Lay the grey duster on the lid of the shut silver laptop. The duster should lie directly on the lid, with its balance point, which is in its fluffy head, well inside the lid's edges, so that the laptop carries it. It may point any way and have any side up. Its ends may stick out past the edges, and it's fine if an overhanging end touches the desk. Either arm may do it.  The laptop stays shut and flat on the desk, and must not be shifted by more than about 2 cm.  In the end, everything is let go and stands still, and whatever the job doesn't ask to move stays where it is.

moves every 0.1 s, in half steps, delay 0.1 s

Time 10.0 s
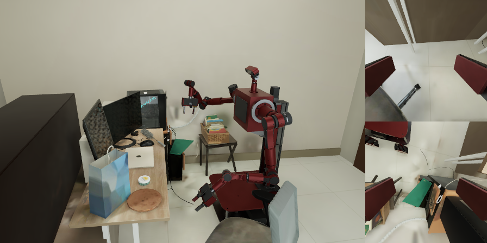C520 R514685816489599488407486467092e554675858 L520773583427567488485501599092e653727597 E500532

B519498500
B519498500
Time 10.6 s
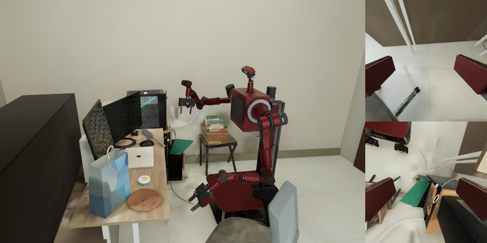C520 R507685815489599488407486467092e546675857 L513773582427567488485501599092e645727597 E500532

B519501507
B518503510
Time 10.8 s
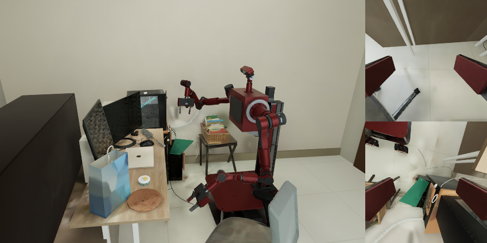C520 R504685815489599488407486467092e544675857 L511773582427567488485501599092e643727596 E500532

B518504511
B518505512
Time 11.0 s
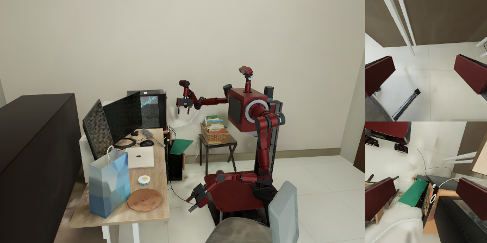C520 R501685813489599488407486467092e540675856 L509773580427567487484501599092e642727596 E500532

B518506512
B518506512
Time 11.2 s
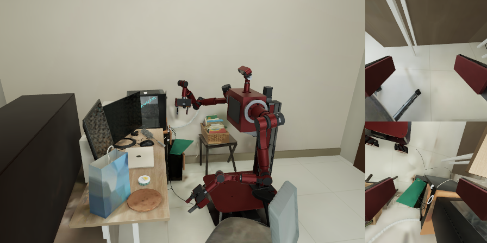C520 R497685810489599487407486465092e535675853 L508773577427567486482501598092e641727595 E500532

B518506513
B518506513
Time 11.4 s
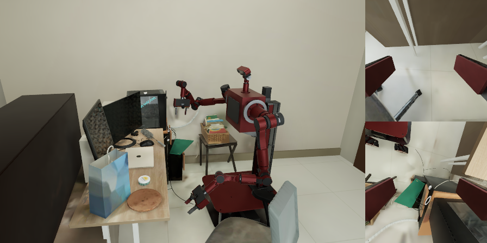C520 R494685808489599487408486464092e532675852 L508773575428567485481501598092e640727594 E500532

B518506513
B518507513
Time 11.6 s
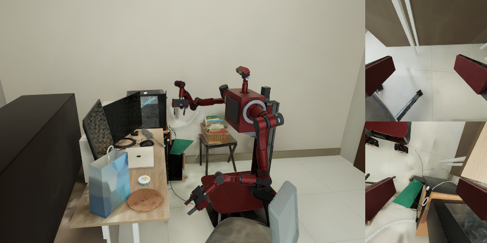C520 R491685806490599487408486463092e528675849 L507773573428567485480501598092e639727593 E500532

B518507512
B518507512
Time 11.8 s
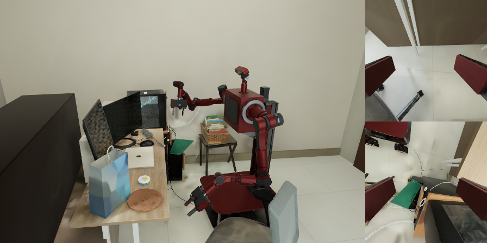C520 R487685803490599487409486462092e525675847 L507773570428567484479501598092e638727592 E500532

B519506512
B519506512
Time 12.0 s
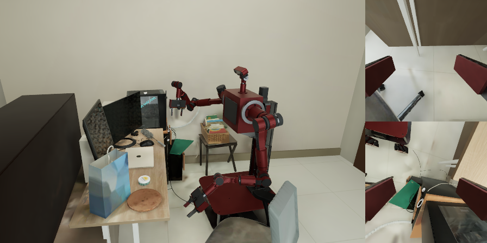C520 R484685800490599487409486461092e521675845 L506773568428567483478501598092e638727591 E500532

B519506513
B518506513
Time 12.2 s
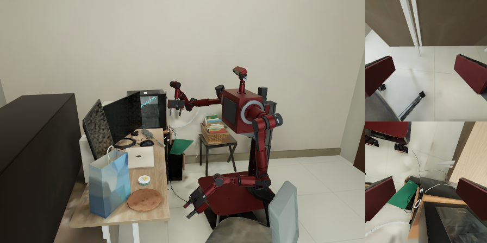C520 R480685796490599487410486460092e516675842 L505773565428567482476501597092e636727590 E500532

B518507513
B518507513
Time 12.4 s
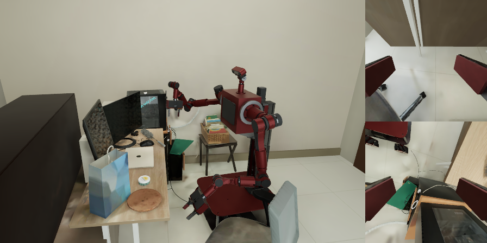C520 R477685794490599487410486459092e513675840 L505773563429567481476501597092e636727589 E500532

B518507512
B518506512
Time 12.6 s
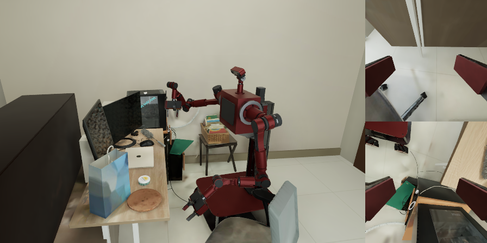C520 R474685791490599487410486458092e509675837 L505773560429567480474501597092e635727588 E500532

B518506512
B518506513
